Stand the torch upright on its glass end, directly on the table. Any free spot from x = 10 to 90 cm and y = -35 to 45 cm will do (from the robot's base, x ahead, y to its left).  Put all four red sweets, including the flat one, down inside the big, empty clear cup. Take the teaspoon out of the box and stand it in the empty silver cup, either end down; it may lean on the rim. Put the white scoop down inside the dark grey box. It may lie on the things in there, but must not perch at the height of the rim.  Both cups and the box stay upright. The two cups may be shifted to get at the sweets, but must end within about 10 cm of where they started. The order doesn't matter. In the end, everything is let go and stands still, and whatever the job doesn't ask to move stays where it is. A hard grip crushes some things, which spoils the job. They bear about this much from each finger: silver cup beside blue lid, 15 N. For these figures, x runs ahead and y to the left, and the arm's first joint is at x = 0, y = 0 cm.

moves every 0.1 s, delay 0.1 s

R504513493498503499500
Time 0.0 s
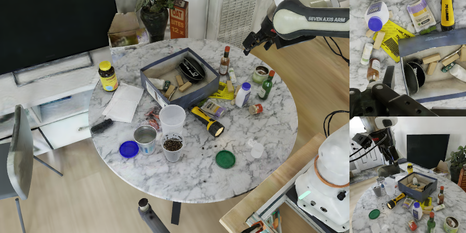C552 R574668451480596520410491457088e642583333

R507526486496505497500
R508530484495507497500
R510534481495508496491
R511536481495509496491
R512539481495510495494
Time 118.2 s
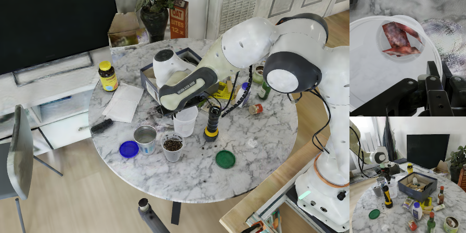C552 R500743433508600502406509466007e573607378

R502494501
R501495500
R501497500
R501498500
hold
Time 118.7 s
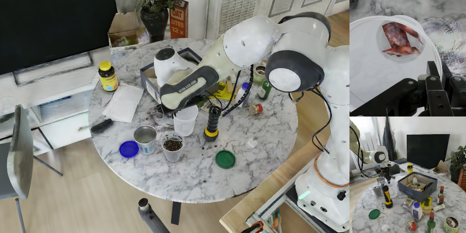C552 R500741433508600502406508466007e574606377

hold
hold
hold
hold
hold
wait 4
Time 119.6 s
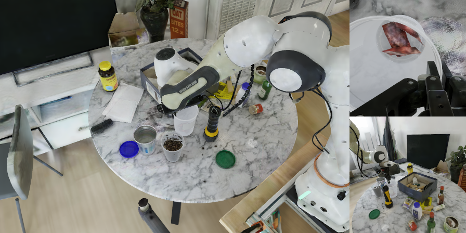C552 R500741433508600503407508465007e574605377

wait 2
R500504501
R500507501
R499510500
R499512501
R498511501
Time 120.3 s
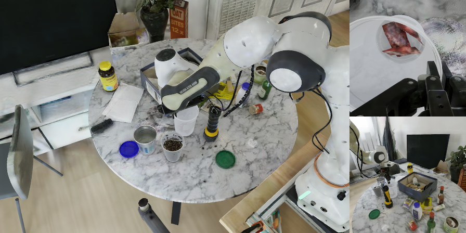C552 R501741433508600503407508465007e574605377

R497510501
R497508501
R496507501
R496506501
R496505501
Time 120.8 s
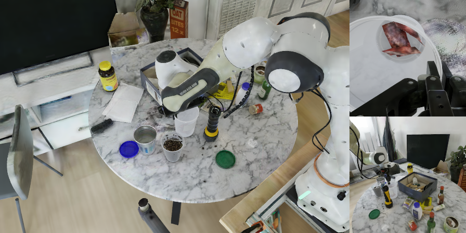C552 R501743433508600503407508465007e574606377

R496504501500501500521
R496504501500501500521
R496504501500501500519
R496504501500501500510
R496503501
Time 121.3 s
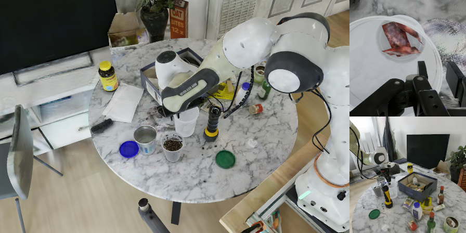C552 R501743433508600503407508465028e573606377

R496503501
R496502501
R496501501
R496501501
R497500501
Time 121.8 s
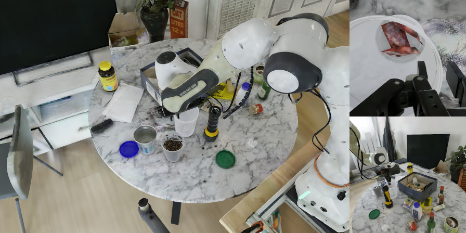C552 R501744433508600503407509466028e573607377

R498500500
R498491499
R498481499
R497469498498504499507
R499460497496509498507
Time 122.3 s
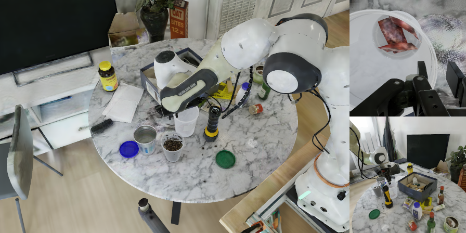C552 R499743434507600504406508466029e573607377

R495458497492515498506
R491460497490520498500
R483475499488524499500
R477489501488525499500
R473505502487526500500
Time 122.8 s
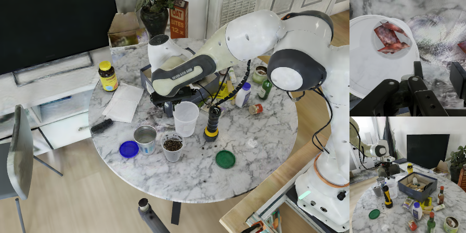C552 R495730434508600495401507486036e574606378

R471518502487526500500
R471526502487526501500
R471529501487525502500
R473529500487525503500
R474528500487526503500
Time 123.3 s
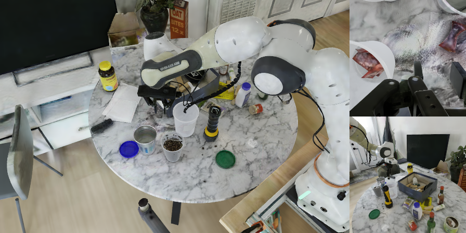C552 R485737435502598481402505518036e569615383

R476528499487526504500
R477527499487525505500
R482519499490518505500
R485518500494512504500
R487515499496507503500
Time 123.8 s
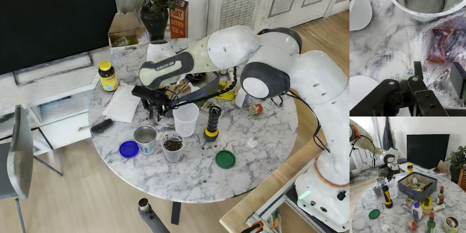C552 R479748434492595470410506544036e565624388

R488514498497504503500
R489513498497503502500
R490511499498503502500
R491509500498502502500
R491508500498502503500
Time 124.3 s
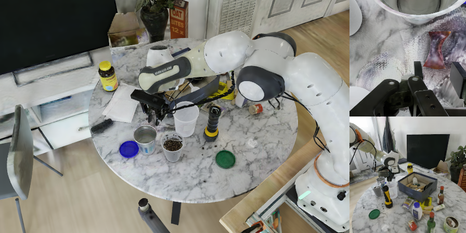C552 R477754433490595470412506547036e564629390

R492507500498502503500
R492507500497502503500
R493505500497502502500
R493502500497502502500
R494500500498502502500
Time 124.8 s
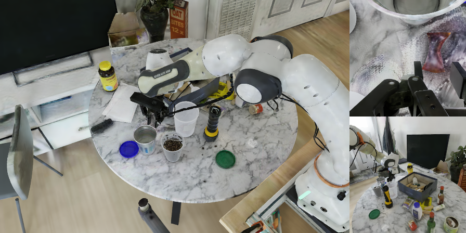C552 R476757433490595470412506547036e563631390

R495498500498502502500
R495497500498502502500
R495497500498502502500
R495497500498502502500
R496497500498502502500
R496497500498502502500
R497498500498501502500
R497498500498501502500
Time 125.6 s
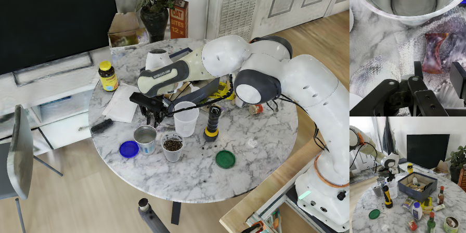C552 R476758433489595470412506548036e563632390

R497498500498501502500
R497498500498501502500
R497498500
R498499501
hold
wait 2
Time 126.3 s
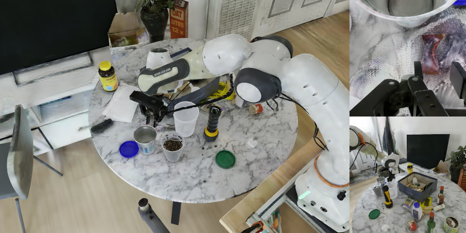C552 R475757433488594468413505549036e563632391

hold
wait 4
R499511496
R498520493
R497526491
R496527492
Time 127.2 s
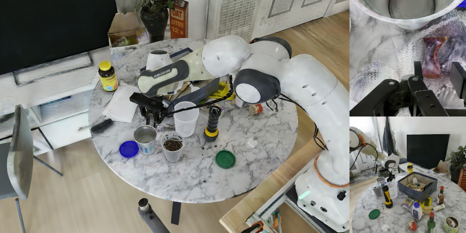C552 R475760432488594467413505549036e563633391

R495523494
R495518496
R495513497
R495511497
R495510497
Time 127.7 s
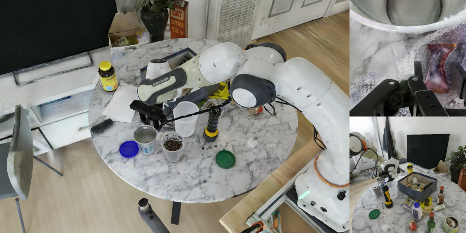C552 R474768429488594467413506549036e561638392

R496510497
R496510497
R497508498
R497505499
R497503499
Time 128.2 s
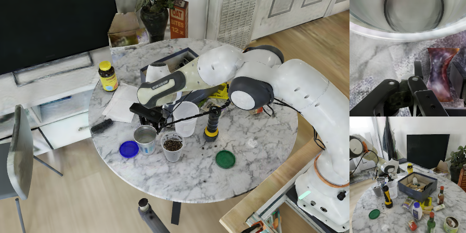C552 R473771428488593467413506549036e560641392

R497501500
R498501500
hold
hold
hold
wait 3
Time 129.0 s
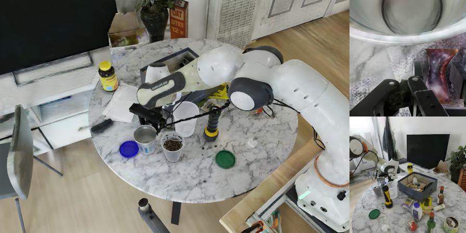C552 R473771428487594467413505548036e560641392

hold
hold
R502500501
R502500501
R502500501
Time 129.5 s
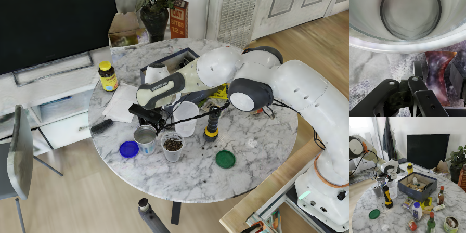C552 R472771428487594468413505548036e560641391

R502500501
R502500501
R502500500500500499464
R502500500500500500464
R502500499500500499468
R502501498500500499478
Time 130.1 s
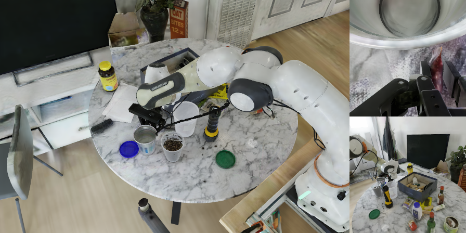C552 R472771428487594468413504548021e560641391

R502501498500500499480
R502501498500500499480
R502501498499500499480
R502501498
R502501498
R502501498
R502501498
R503491502
R505481505
R509461512501500499490
R511442517
R517425519503500498490
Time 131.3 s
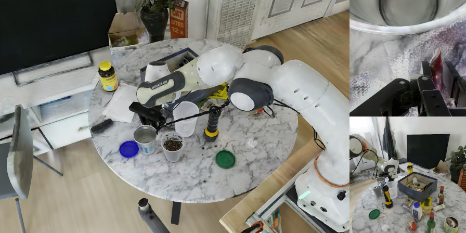C552 R473768431487594469413504549020e560639391

R524416518504500497490
R533414512506500496490
R539415506507500495490
R550422498510500493490
R558428492512501492490
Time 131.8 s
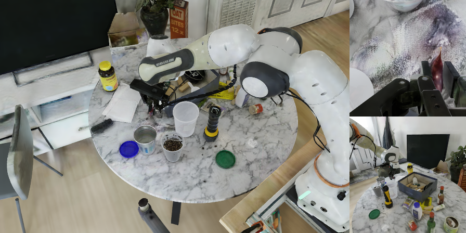C552 R477741441488597477412501548020e567622388

R549450487509501494490
R550467485508501495490
R551482487509501496490
R553490490510500496490
R547492490508500497490
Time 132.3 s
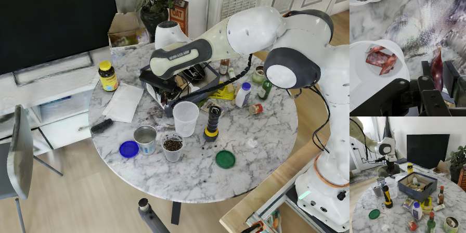C552 R493727441496599488413502548020e576605380

R540492490507500498490
R534492490506500499490
R529492491506500499490
R525493492505500499490
R521493492505500500490
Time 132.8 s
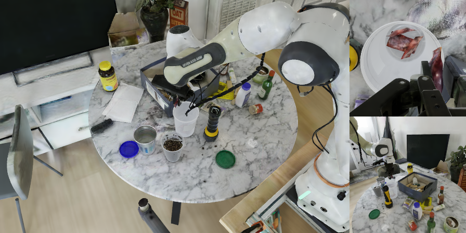C552 R505727440499600494413502548020e581599376

R517493493504500500490
R516493493504500500490
R515493494504500500490
R515493494504500500490
R512492494503500500490
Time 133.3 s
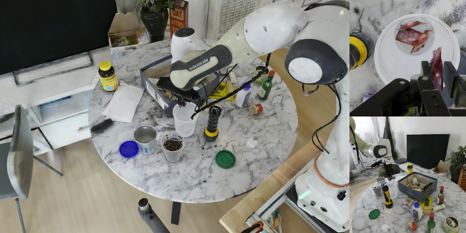C552 R510727439500600498413502549020e583597374

R509492494
R506492495
R504492495
R504493496
R503493495
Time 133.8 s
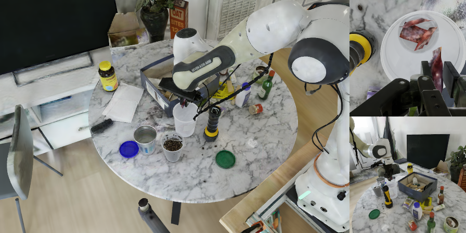C552 R512727439501600499413501549020e585596374

R503494496
R502495497
R502496497
R502496498
R502496498
R502496498
R502496498
R502496498
